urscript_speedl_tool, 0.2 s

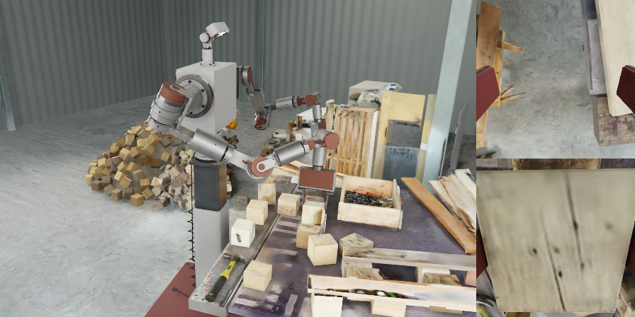R 325 796 1615, -4 99 -10, 94 1 -34, 84. L 481 780 2323, 14 99 -8, -46 0 -89, 84. Base. Head 0 57. Camera 950, 0 34 94, 100 0 0

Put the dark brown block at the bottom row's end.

speedl(in_tool([-0.007, 0.000, -0.050, 0.00, -0.02, 0.00]), a=5) # right
rq_move(0) # right
speedl(in_tool([0.000, 0.000, 0.000, 0.00, 0.00, 0.00]), a=5) # left
rq_move(0) # left
set_base([0.000, 0.000, 0.00])
set_head([0.00, 0.00])
